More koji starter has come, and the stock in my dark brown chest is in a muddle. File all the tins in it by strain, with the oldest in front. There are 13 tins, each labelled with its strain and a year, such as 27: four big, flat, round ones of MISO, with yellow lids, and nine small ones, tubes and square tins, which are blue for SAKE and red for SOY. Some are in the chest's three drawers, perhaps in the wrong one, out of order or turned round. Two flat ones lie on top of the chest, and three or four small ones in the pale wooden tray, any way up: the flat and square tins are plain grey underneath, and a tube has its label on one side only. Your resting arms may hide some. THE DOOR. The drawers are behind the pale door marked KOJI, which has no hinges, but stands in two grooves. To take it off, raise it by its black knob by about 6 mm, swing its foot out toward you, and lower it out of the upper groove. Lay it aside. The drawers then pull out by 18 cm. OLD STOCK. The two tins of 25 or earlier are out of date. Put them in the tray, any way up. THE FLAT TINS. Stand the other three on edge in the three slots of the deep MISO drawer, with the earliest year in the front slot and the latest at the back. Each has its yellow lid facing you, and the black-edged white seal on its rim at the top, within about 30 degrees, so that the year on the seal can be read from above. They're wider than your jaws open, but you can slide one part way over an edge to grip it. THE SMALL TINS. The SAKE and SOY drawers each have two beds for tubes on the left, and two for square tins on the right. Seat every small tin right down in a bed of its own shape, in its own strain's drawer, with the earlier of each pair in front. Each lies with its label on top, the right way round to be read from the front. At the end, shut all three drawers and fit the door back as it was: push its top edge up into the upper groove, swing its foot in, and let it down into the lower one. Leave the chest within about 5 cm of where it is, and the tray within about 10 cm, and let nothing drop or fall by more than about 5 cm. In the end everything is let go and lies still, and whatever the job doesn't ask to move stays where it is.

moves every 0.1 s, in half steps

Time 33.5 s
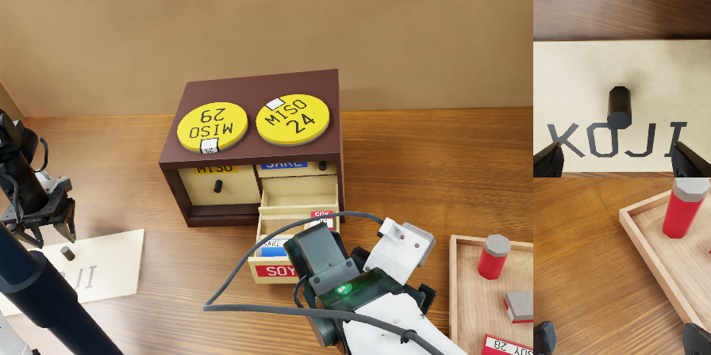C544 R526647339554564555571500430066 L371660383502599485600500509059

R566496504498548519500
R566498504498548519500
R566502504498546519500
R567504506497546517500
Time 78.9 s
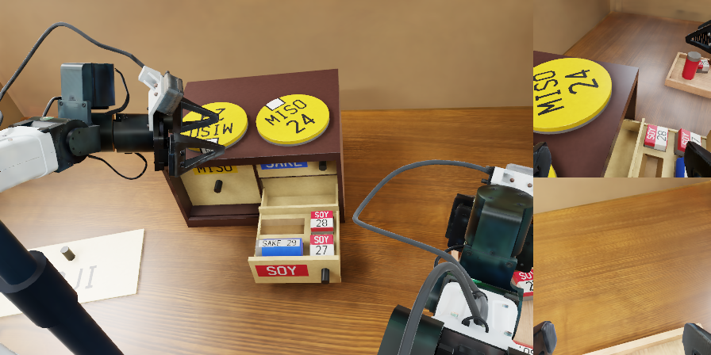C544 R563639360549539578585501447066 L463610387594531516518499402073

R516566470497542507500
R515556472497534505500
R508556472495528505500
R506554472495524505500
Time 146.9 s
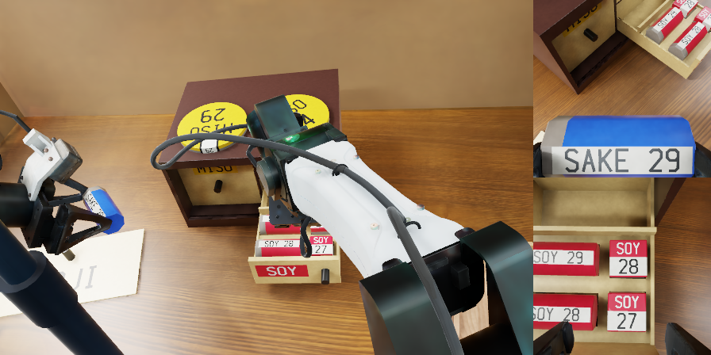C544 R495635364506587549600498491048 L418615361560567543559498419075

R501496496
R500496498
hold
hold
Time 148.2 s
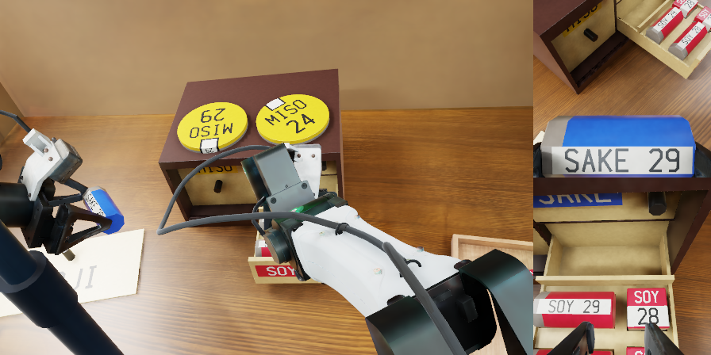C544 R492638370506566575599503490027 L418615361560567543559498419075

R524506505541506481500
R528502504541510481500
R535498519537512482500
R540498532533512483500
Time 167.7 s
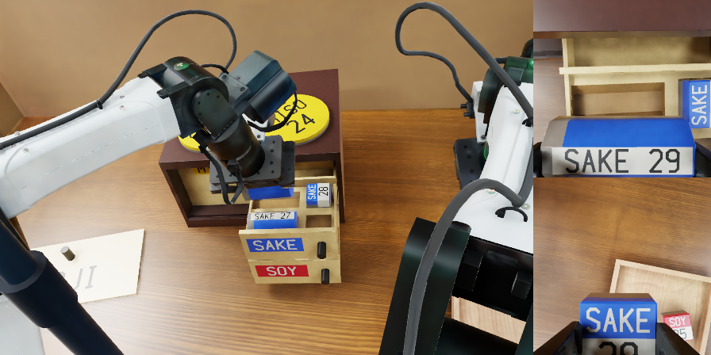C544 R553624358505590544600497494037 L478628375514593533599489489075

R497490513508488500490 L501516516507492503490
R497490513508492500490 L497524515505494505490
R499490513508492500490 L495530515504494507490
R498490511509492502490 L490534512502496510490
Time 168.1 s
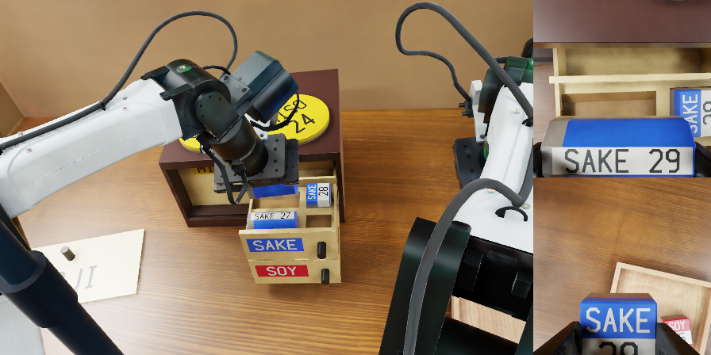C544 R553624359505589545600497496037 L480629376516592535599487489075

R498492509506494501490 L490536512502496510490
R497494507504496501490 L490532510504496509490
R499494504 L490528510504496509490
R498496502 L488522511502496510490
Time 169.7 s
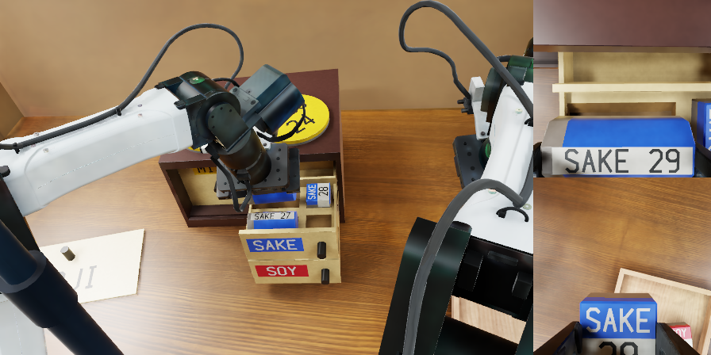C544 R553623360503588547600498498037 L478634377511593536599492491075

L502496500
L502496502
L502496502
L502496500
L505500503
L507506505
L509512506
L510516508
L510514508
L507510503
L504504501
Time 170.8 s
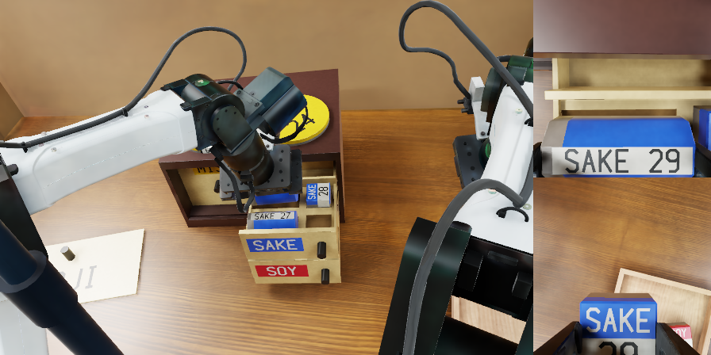C544 R553623360503588547600498498037 L479636378511593536599492492075

L504504501
L504504501
L504502501
L502504500
L502504500
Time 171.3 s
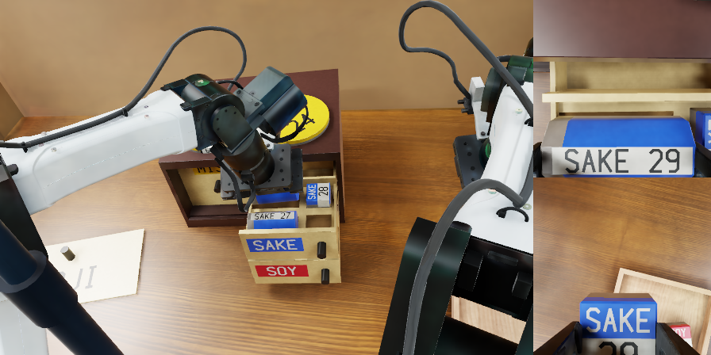C544 R553623360503588547600498498037 L479635378511592537599491492075

L502504498
L500504498
L500504498
L500504498
L500504498
L500508498
L500510498
L495508497498500502490
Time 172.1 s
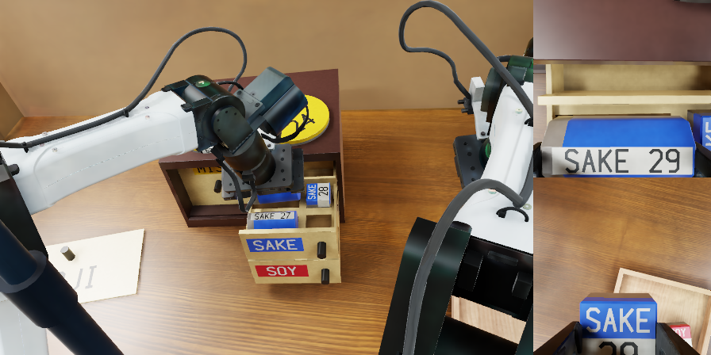C544 R553623360503588547600498498037 L480636379512592537599490492075

L491504498
L491502498
L491502496
L493508495497500505490
L495512495495500505490
L495518497495500507490
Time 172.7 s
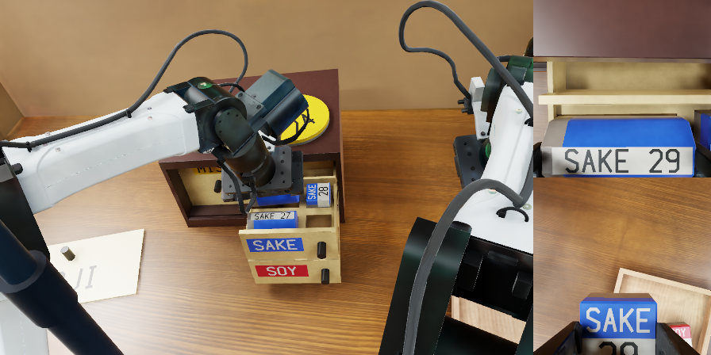C544 R553623360503588547600498498037 L479637378511593536599492492075

L495514497497500505490
L498504498
L500500498500500502490
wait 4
L500500498498500502518
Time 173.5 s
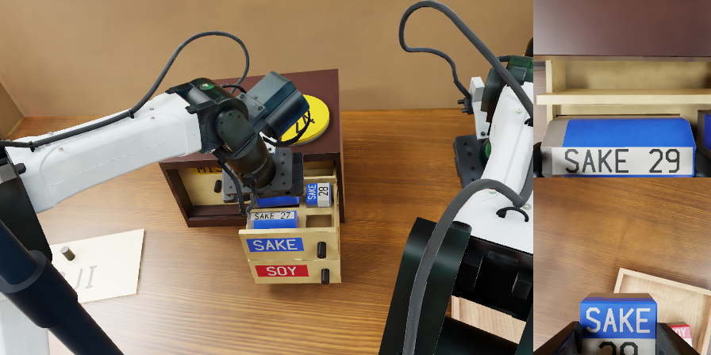C544 R553623360503588547600498498037 L479638378510593536599492492076

L500500498500500500518
L502500500500500500515
L502494502
L502494502
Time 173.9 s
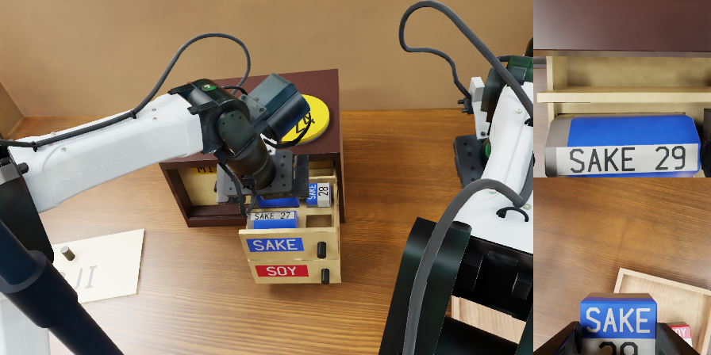C544 R553623360503588547600498498037 L479638378509593535599493492092

L502494502
L502480502503500495500
L500468500505500493500
L499440488503500495500
L499412476
L533408483512500491500
L565422488520500488500
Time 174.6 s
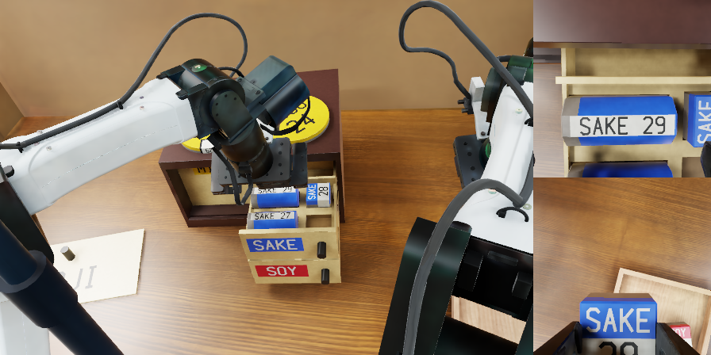C544 R553623360503588547600498498037 L481628376510593536599493491092

L562448493516498490500
L557486500514496497500
L551506508512494499500
L551506508514496497500
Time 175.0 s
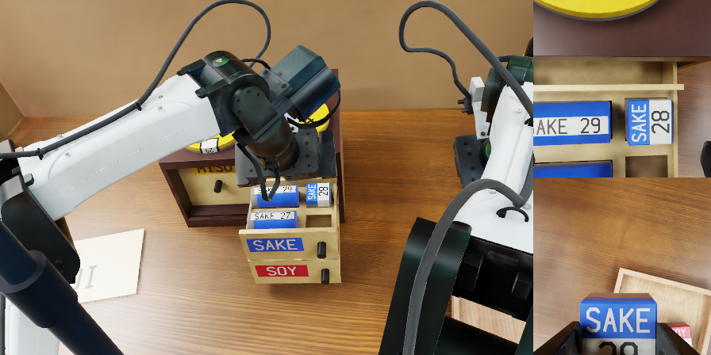C544 R553623360503588547600498498037 L490626376513589543599490490092

L546500507513496495500
L534492507511498496500
L522500506508498498500
L513508503504498501500
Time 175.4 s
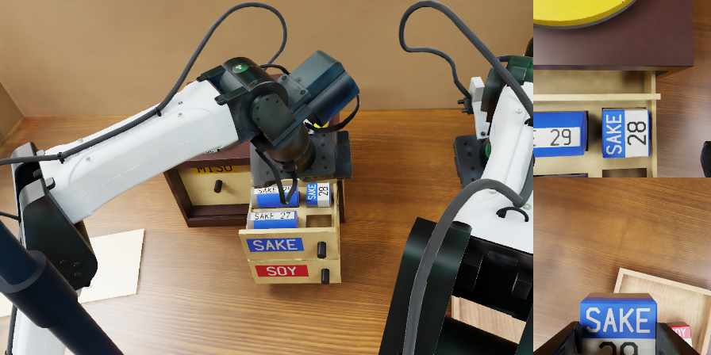C544 R553623360503588547600498498037 L495627377513588546599490491092

L513514501
L512514499500500502500
L512514499500500502500
L512514499
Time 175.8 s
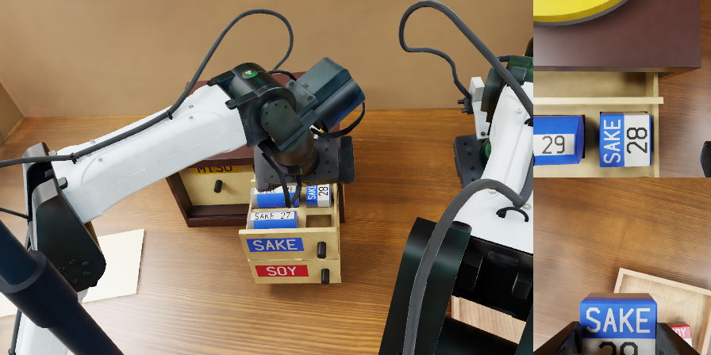C544 R553623360503588547600498498037 L496630377511588546599492491092

L510512498500500502500
L508506498
L507502496
L507498496
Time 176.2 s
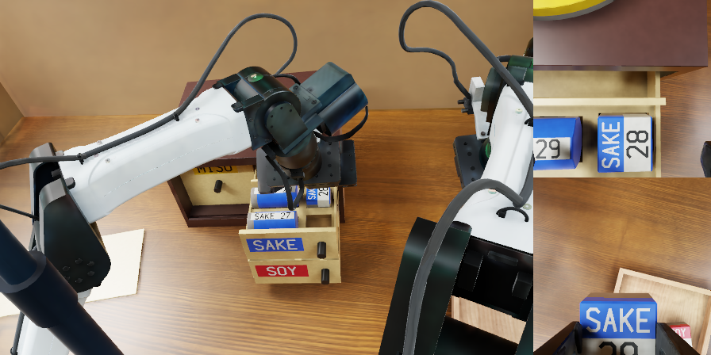C544 R553623360503588547600498498037 L496631377510589545599493491092

L507496496
L507496496
L507496496
L505498497
hold
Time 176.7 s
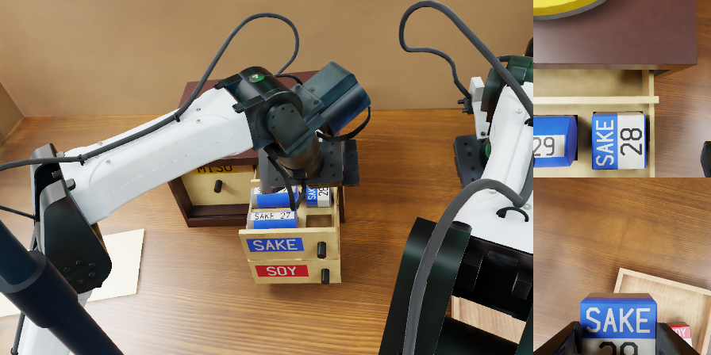C544 R553623360503588547600498498037 L497631377511588546599492491092

hold
hold
hold
L500500500500500502460
L500500500500500502460
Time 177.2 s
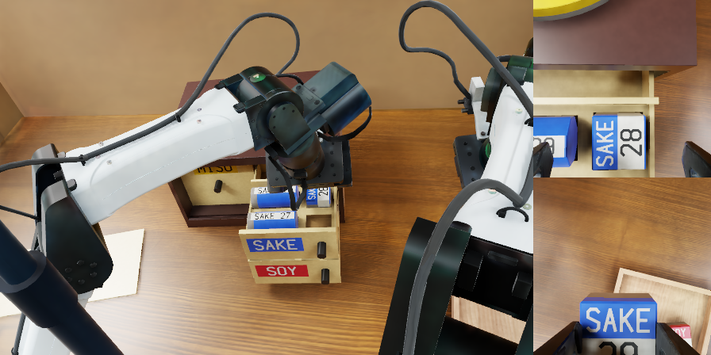C544 R553623360503588547600498498037 L497631377511588546599493491062

L500502500500500500477
L498500498500500500495
L498502498
hold
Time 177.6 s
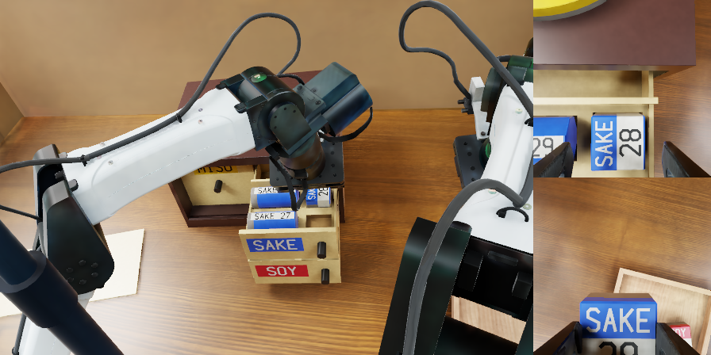C544 R553623360503588547600498498037 L497631377510588546599493491048

hold
hold
hold
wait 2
L498496500
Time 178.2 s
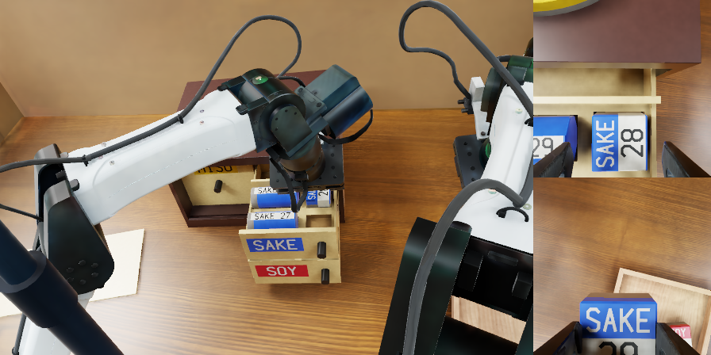C544 R553623360503588547600498498037 L497632377510588546599494491048

L502508500498500502500
L502518498497500505500
L503526497497502507500
L503530497495502507500
L504536499495502507500
L502538500496502509500
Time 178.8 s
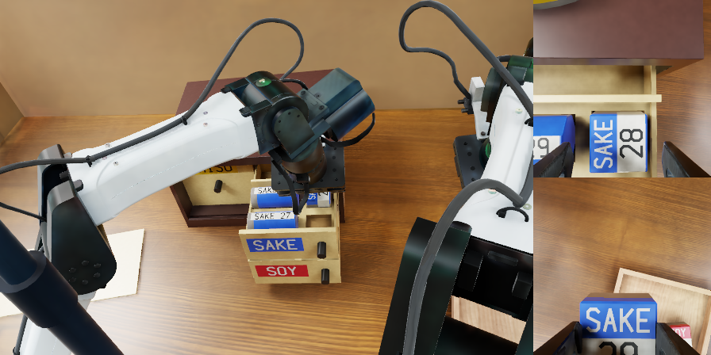C544 R553623360503588547600498498037 L497633377509589546599494491048

L502540500494502509500
L502540500494500509500
L502540500494500509500
L502528500495502507500
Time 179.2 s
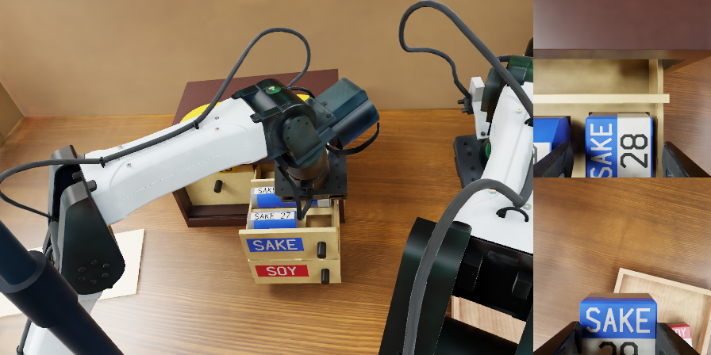C544 R553623360503588547600498498037 L497637377506590544600497491048

L502516500
L502512500
L502512500
L502512500
L502512500
L502512500
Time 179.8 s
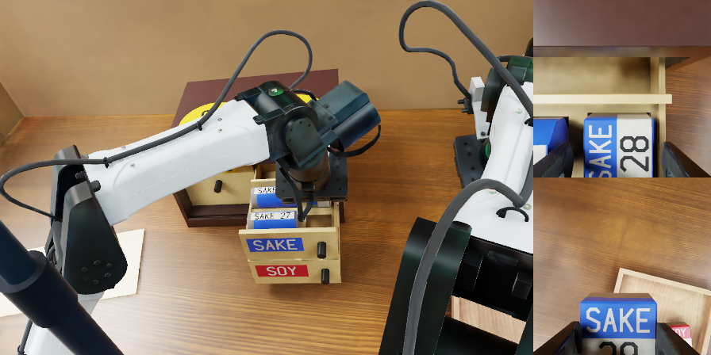C544 R553623360503588547600498498037 L497638377505590543600498491048

L502508500
hold
hold
hold
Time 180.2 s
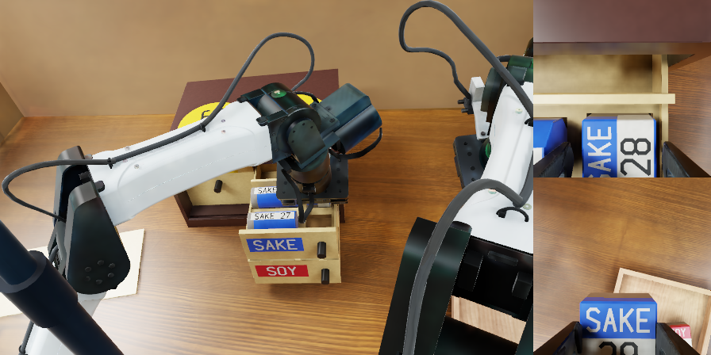C544 R553623360503588547600498498037 L497639377505590543600499491048

hold
hold
L502498500500500498460
L502498500500500498460
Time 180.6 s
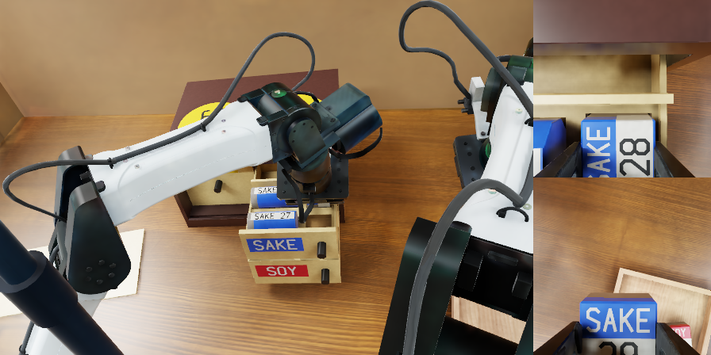C544 R553623360503588547600498498037 L497639377505590543600499490037

L502498500500498498464
L500498502500498500464
L500498502500498500464
hold
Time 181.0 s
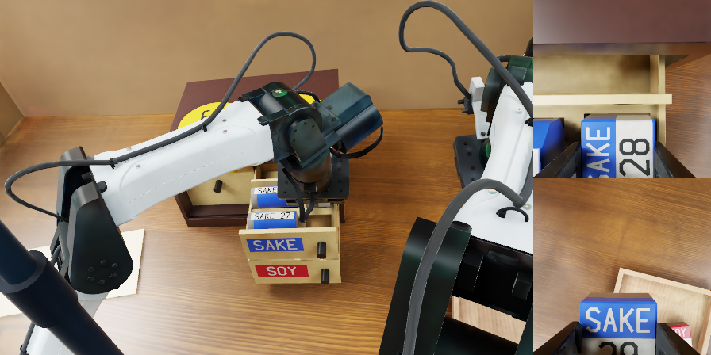C544 R553623360503588547600498498037 L497639377505590543600499490037

hold
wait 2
L500484500502500498490
L500468498503500495490
L497440484
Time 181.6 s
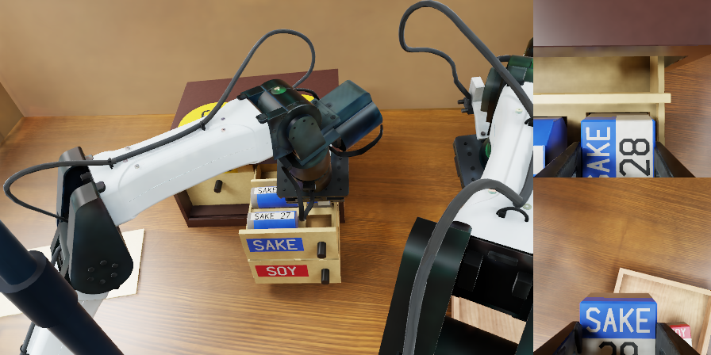C544 R553623360503588547600498498037 L497638376505590543600499490037

L496414470502502498490
L502418469503518493490
L512444479504532489490
L501472484501544494490
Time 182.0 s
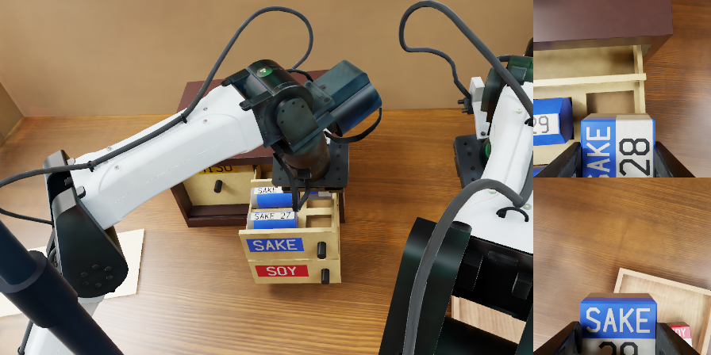C544 R553623360503588547600498498037 L498629373510590542598497482037

L488470482499552494490
L486466483501556494490
L483466487501558494490
L481472490501558494490
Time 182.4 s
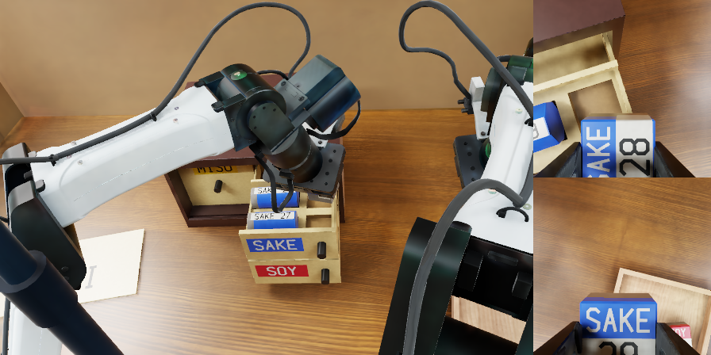C544 R553623360503588547600498498037 L499627371525589538590493458037

L483476487501558494490
L485478485501558494490
L488476484500560492490
L488474484500560490490
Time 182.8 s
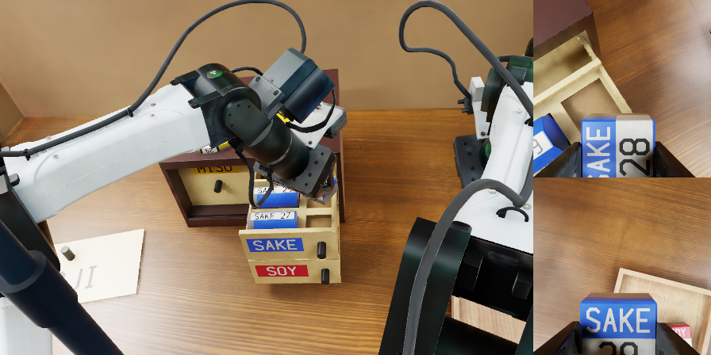C544 R553623360503588547600498498037 L498627370535589529576491436037

L488472482499560488490
L490472480501560487490
L492470479501560487490
L492470479503560485490
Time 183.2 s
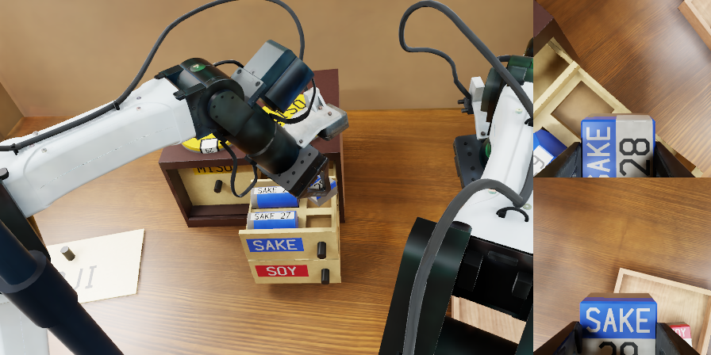C544 R553623360503588547600498498037 L498626369545588517556487418037

L492470479503560485490
L489470478501562485490
L489470476501562485490
L496464480502562481490
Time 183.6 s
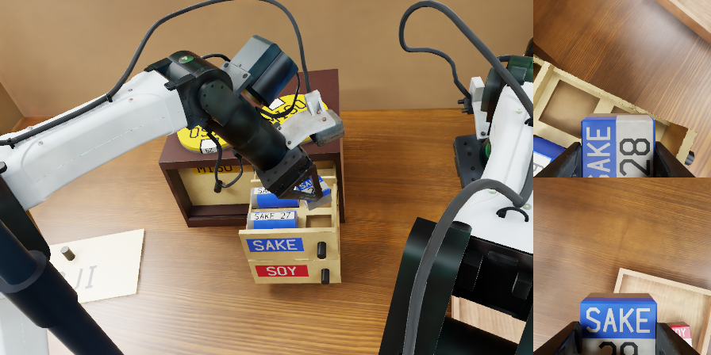C544 R553623360503588547600498498037 L495625367550587502531484406037

L503464485504562479490
L505476487502560481490
L503486487501560484490
L503510487501548484490
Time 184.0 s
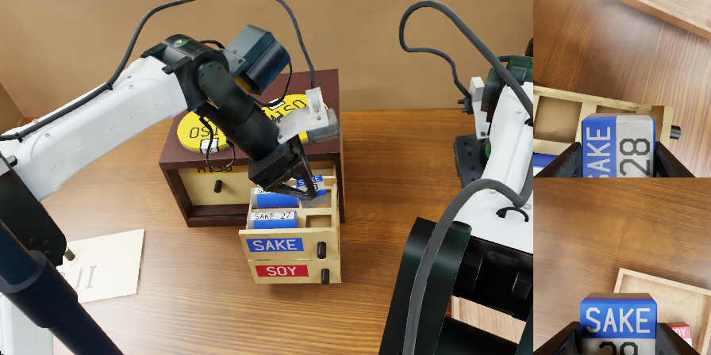C544 R553623360503588547600498498037 L495622365552584487505482402037

L504522489503536483490
L501534487501526487490
L493528485498518492490
L492522490499512494490
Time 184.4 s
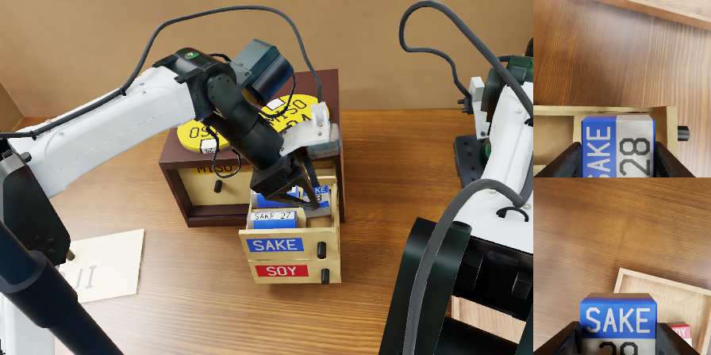C544 R553623360503588547600498498037 L496628365554582482492484402037

L492518491497506495490
L490516492497504495490
L490512492497504495490
L490508490499502494490
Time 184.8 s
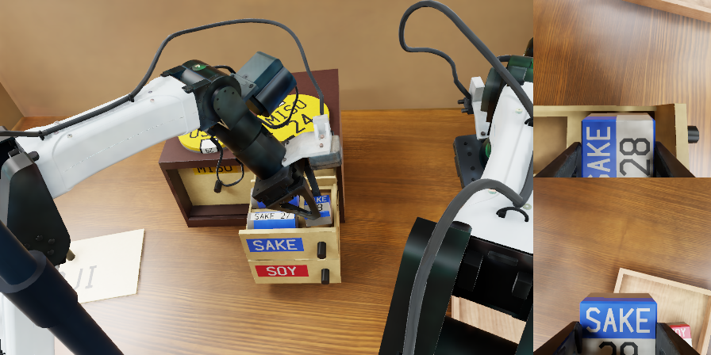C544 R553623360503588547600498498037 L496632364553583481491484402037

L490506492498502492490
L490502490498502492490
L490492490498502492490
L490482492500502492490
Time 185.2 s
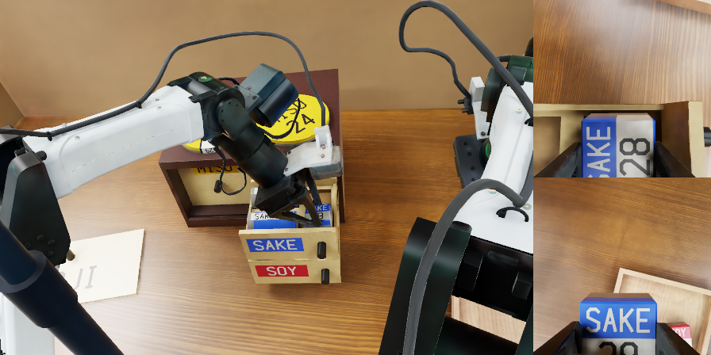C544 R553623360503588547600498498037 L496637364552583481491483402037

L491478494500502492490
L492476493500502492490
L492476493500502492490
L492474493500502490490
L492476493500502492490
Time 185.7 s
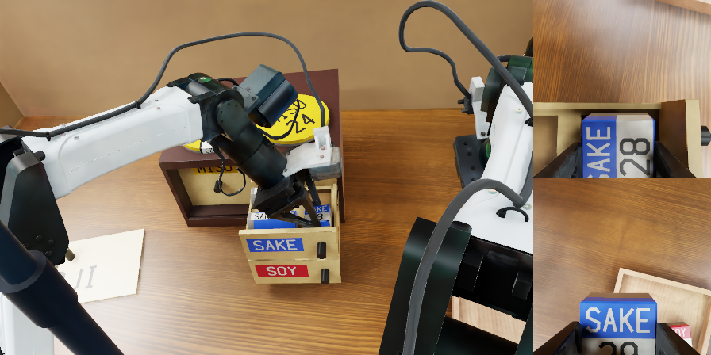C544 R553623360503588547600498498037 L496636363553582480491483402037

L493478495500502492490
L495484497501502494490
L498494498
hold
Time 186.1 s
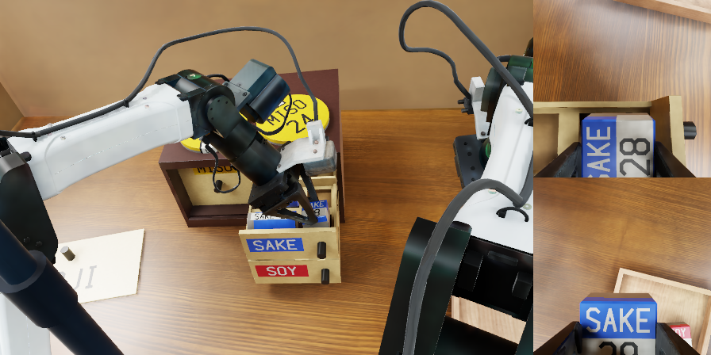C544 R553623360503588547600498498037 L495633363556581480489483402037

hold
hold
hold
L501506504
L502510508
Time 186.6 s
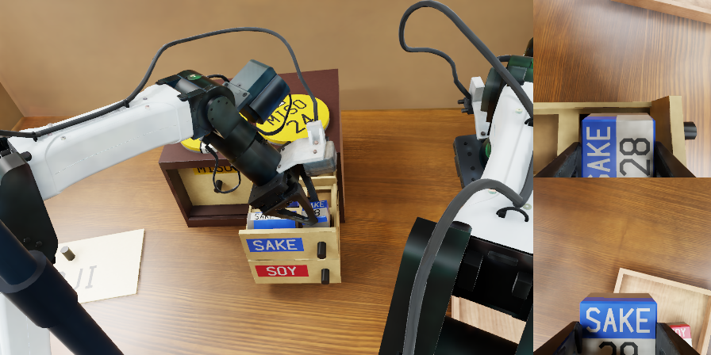C544 R553623360503588547600498498037 L495633363556580480489484402037

L501512506
L502516508500498502490
L504522509
L501520506
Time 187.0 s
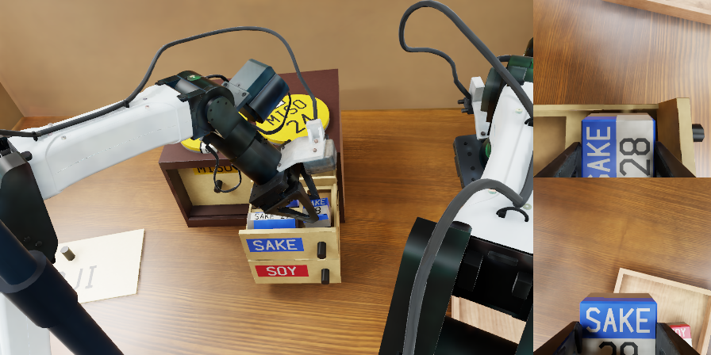C544 R553623360503588547600498498037 L496633364557580481489485402037

L501520504
L501520504
L501520504
L501518504
L500520502
L501518504
L500518502
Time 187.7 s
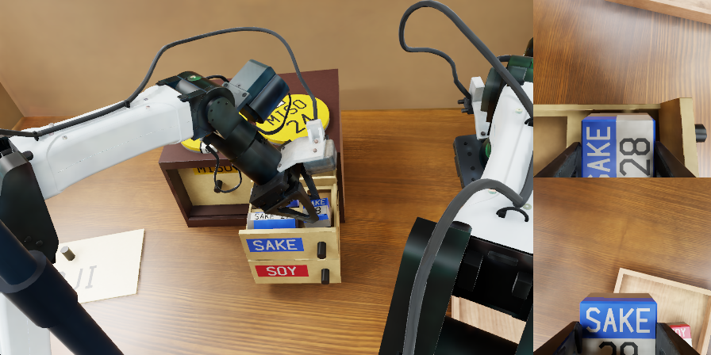C544 R553623360503588547600498498037 L496634364557580481489485402037

L500516502
L500508502
L498504502
hold
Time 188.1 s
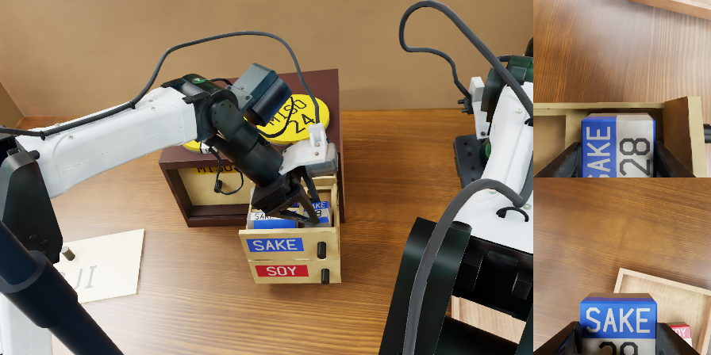C544 R553623360503588547600498498037 L496636364556581481489484402037

hold
hold
L500504500
L500506500
L496504501498500502490
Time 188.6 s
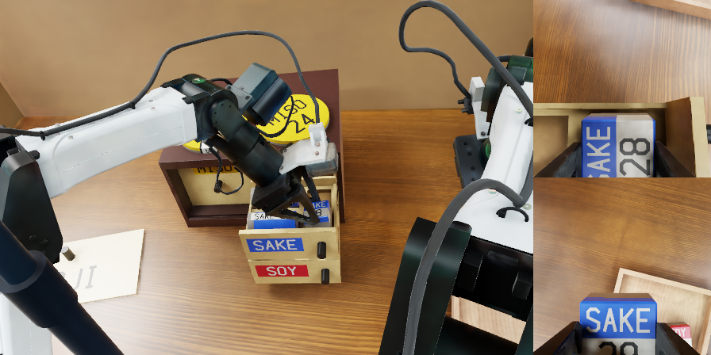C544 R553623360503588547600498498037 L496636365556581481490484402037

L492504502
L492502502
L495496505500498500490
L498500502
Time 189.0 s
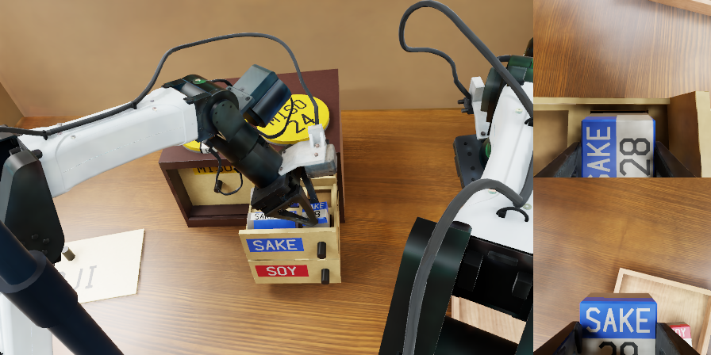C544 R553623360503588547600498498037 L495637365555581481490483402037

L498506502498498502490
L498512502
L498512502
L498508502
L500504500
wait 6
